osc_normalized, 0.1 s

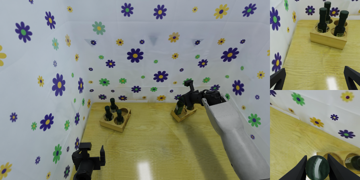R 730 -234 220, 67 36 -65, 47 -88 -1, 31. L 441 259 172, 92 4 -40, 3 -100 -2, 89. Base. Camera 156 62 808, 74 -1 -67, -1 -100 0

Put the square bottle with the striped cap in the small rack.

[-0.009, -0.043, -0.015, -0.006, 0.005, -0.011, 0.69, 0.000, 0.000, 0.000, 0.000, 0.000, 0.000, -0.98, 0.000, 0.000, 0.000]
